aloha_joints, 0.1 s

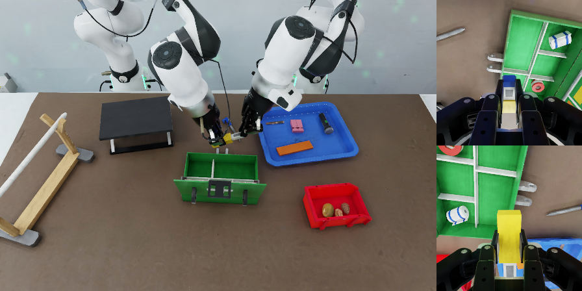R joints 21 11 12 -111 21 129 107, 490 -3 150, -5 35 -94, -100 -9 2, 26. L joints -24 0 -13 -120 -16 131 -120, 482 64 178, 5 -28 -96, 99 11 2, 16. Camera 1034 -25 847, -60 1 -80, 1 100 1
[-0.422, 0.005, -0.233, -2.090, -0.278, 2.278, -2.090, 0.19, 0.371, 0.188, 0.209, -1.939, 0.372, 2.247, 1.867, 0.30]

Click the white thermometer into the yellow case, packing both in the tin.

[-0.437, 0.067, -0.248, -2.034, -0.272, 2.280, -2.120, 0.00, 0.373, 0.188, 0.209, -1.937, 0.374, 2.245, 1.866, 0.00]
